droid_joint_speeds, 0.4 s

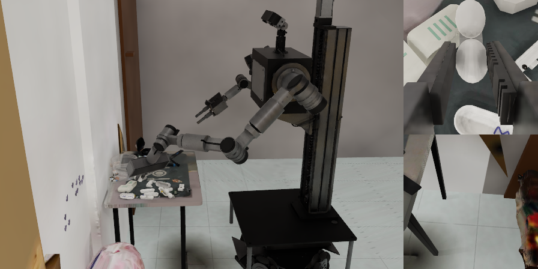R joints 64 -68 -68 -139 27 64 2, 310 -411 152, 79 -3 -62, 0 -100 4, 92. L joints -135 -82 145 -57 -66 46 38, 612 102 61, 30 -63 -71, -90 -43 1, 19. Camera 519 1773 860, -10 -93 -34, -99 10 0

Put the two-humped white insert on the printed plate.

[0.00, 0.00, 0.00, 0.00, 0.00, 0.00, 0.00, 0.00, 0.15, -0.03, 0.35, -0.49, 0.75, -0.16, -1.13, 0.93]
